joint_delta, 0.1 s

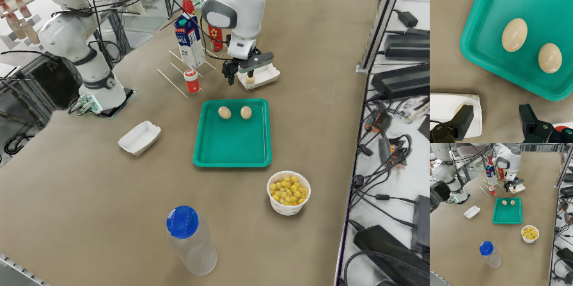R joints 9 23 6 -110 11 125 49, 553 184 105, -19 16 -97, -65 -76 0, 64. Camera 880 -597 728, -35 55 -76, 90 41 -12

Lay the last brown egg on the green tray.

R534528495552486467596501
